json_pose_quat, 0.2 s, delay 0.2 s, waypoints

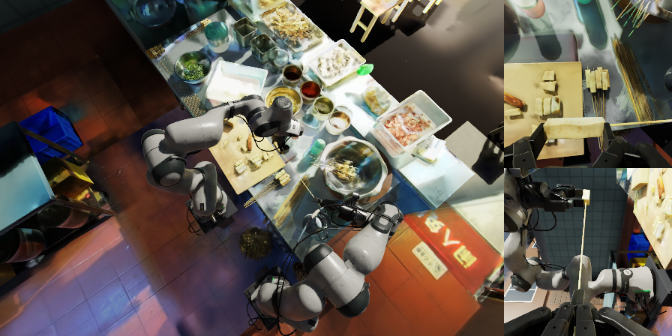R 392 -48 343, -51 86 0, -1 0 -100, 2. L 412 270 349, -2 -11 -99, -10 -99 11, 70. Camera 35 -19 1440, 18 24 -95, 80 -59 0
{"right": {"position": [0.392, -0.048, 0.343], "rotation": [0.682, -0.683, -0.183, 0.188], "gripper": 0.002}, "left": {"position": [0.412, 0.270, 0.349], "rotation": [0.056, 0.997, -0.051, -0.005], "gripper": 0.070}}

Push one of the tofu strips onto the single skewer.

{"right": {"rotation": [0.682, -0.682, -0.186, 0.187], "gripper": 0.000}, "left": {"position": [0.415, 0.254, 0.349], "rotation": [0.054, 0.998, -0.040, 0.001]}}
